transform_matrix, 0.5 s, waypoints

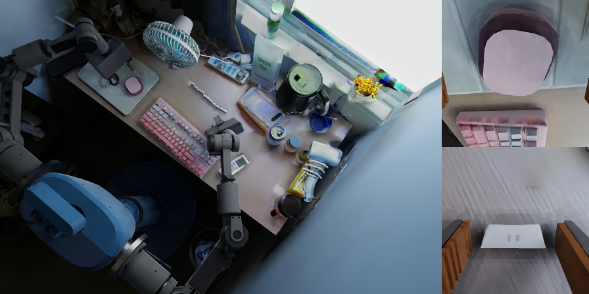R 543 -84 18, 20 42 -88, 90 -43 -1, 40. L 454 330 104, -4 -26 -96, 99 -10 -1, 67. Camera 304 -301 1421, 12 11 -99, 63 -78 -1
right matrix: 0.383 0.903 0.196 0.543 0.798 -0.430 0.423 -0.084 0.466 -0.006 -0.885 0.018; gripper: 0.040
left matrix: 0.094 0.995 -0.038 0.454 0.960 -0.100 -0.263 0.330 -0.265 -0.012 -0.964 0.104; gripper: 0.067

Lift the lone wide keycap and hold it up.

right matrix: 0.376 0.906 0.193 0.544 0.801 -0.423 0.425 -0.084 0.467 -0.005 -0.884 0.018; gripper: 0.018
left matrix: 0.094 0.995 -0.038 0.454 0.960 -0.101 -0.263 0.329 -0.265 -0.012 -0.964 0.104; gripper: 0.068
